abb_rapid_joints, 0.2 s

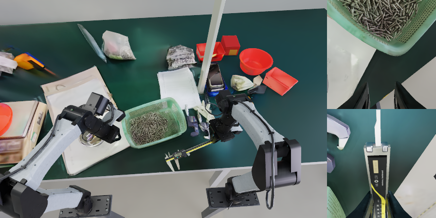R joints 6 83 64 -75 -12 77, 215 -253 115, -10 20 -98, -95 -32 3, 16. L joints -24 76 69 -67 12 7, 233 166 170, 16 -30 -94, -56 -81 16, 29. Camera -134 -27 882, 57 -2 -82, -6 -100 -2
T_ROB_R: MoveAbsJ [5.7,82.6,63.7,-75.5,-11.9,77.0], vmax, fine, tool0;
T_ROB_R: g_MoveTo 15.9;
T_ROB_L: MoveAbsJ [-24.2,76.0,69.0,-67.1,11.9,7.3], vmax, fine, tool0;
T_ROB_L: g_MoveTo 29.3;

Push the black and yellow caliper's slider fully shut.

T_ROB_R: MoveAbsJ [14.7,85.4,70.9,-76.5,-14.6,84.0], vmax, fine, tool0;
T_ROB_R: g_MoveTo 0.0;
T_ROB_L: MoveAbsJ [-34.1,76.5,71.3,-65.5,7.5,1.4], vmax, fine, tool0;
T_ROB_L: g_MoveTo 30.1;
